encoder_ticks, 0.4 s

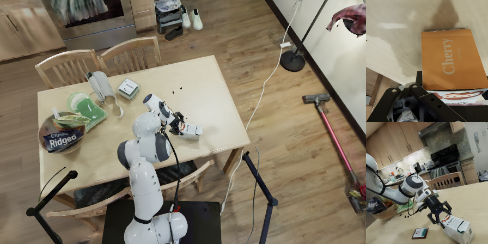R joints 15 50 -16 -93 -29 125 128, 626 -110 64, -16 -58 -80, 96 -27 0, 70. Camera -102 -100 1589, 46 0 -89, 0 -100 1
2217,2619,1863,989,1719,3474,3502,70

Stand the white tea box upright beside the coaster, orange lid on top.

2169,2512,1892,904,1759,3520,3433,50
